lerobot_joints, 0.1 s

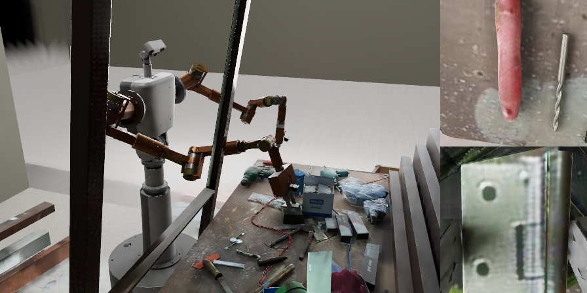R joints 157 -113 -47 -54 -40 83 10, 711 -189 82, 38 -7 -92, -19 -98 -1, 37. L joints 36 64 -52 -86 -63 108 -62, 528 389 99, -6 -1 -100, 18 -98 0, 60. Camera 934 -1678 875, -32 88 -34, 94 34 0
{"right_j1.pos": 156.9, "right_j2.pos": -112.8, "right_j3.pos": -47.2, "right_j4.pos": -54.1, "right_j5.pos": -40.3, "right_j6.pos": 82.7, "right_j7.pos": 9.8, "right_grip.pos": 44, "left_j1.pos": 35.8, "left_j2.pos": 64.0, "left_j3.pos": -52.1, "left_j4.pos": -85.5, "left_j5.pos": -63.1, "left_j6.pos": 108.2, "left_j7.pos": -62.3, "left_grip.pos": 71}

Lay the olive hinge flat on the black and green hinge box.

{"right_j1.pos": 155.9, "right_j2.pos": -111.2, "right_j3.pos": -51.6, "right_j4.pos": -53.0, "right_j5.pos": -36.8, "right_j6.pos": 83.3, "right_j7.pos": 11.8, "right_grip.pos": 36, "left_j1.pos": 35.8, "left_j2.pos": 64.0, "left_j3.pos": -52.1, "left_j4.pos": -85.5, "left_j5.pos": -63.1, "left_j6.pos": 108.2, "left_j7.pos": -62.3, "left_grip.pos": 72}
